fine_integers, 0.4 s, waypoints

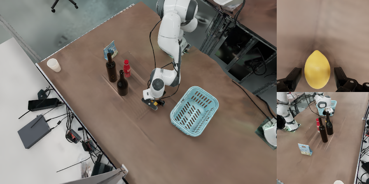R 475 268 25, -7 -1 -100, 21 -98 -1, 65. Camera 867 509 1268, -26 -29 -92, -74 67 0
47512,26770,2466,31205,3266,-1099,6451

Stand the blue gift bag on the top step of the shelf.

47295,26638,2684,31197,3250,-1088,6500
